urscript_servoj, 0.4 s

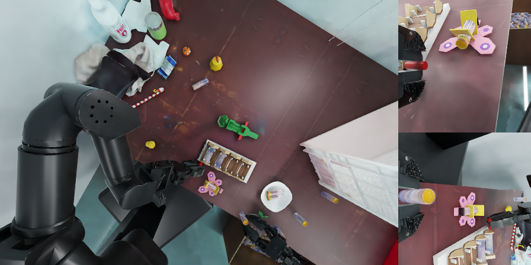R joints -49 -74 81 -89 -38 -29 69, 294 -229 52, -28 79 -54, 94 34 0, 22. L joints -104 38 -159 -157 -16 66 -4, 281 80 33, 45 -43 -78, -34 73 -60, 13. Camera 406 224 778, -4 -4 -100, 77 -63 0
servoj([-0.8558, -1.2831, 1.4068, -1.5578, -0.6582, -0.5140, 1.2124]) # right
rq_move(188) # right
servoj([-1.8175, 0.6651, -2.7801, -2.7374, -0.2861, 1.1589, -0.0719]) # left
rq_move(214) # left

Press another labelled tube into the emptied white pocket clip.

servoj([-1.0078, -1.2883, 1.3292, -1.7819, -0.4390, -0.4410, 1.2449]) # right
rq_move(222) # right
rq_move(255) # left
